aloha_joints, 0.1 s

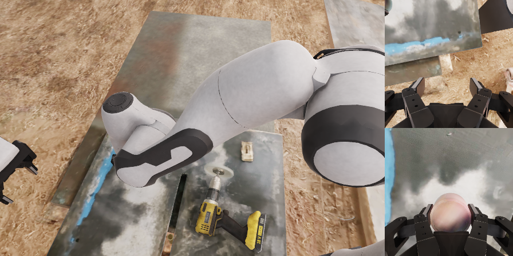R joints 44 39 10 -100 -7 139 25, 401 160 54, -1 4 -100, -22 -97 -3, 53. L joints -10 -36 16 -162 12 127 75, 331 415 226, 0 0 -100, -83 55 0, 70. Camera 7 61 782, 59 -12 -80, -19 -98 0
[-0.166, -0.620, 0.284, -2.823, 0.204, 2.214, 1.316, 0.82, 0.763, 0.681, 0.178, -1.742, -0.127, 2.433, 0.434, 0.62]

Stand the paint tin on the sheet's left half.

[-0.166, -0.620, 0.284, -2.823, 0.204, 2.214, 1.316, 0.83, 0.808, 0.746, 0.157, -1.648, -0.158, 2.380, 0.476, 0.15]
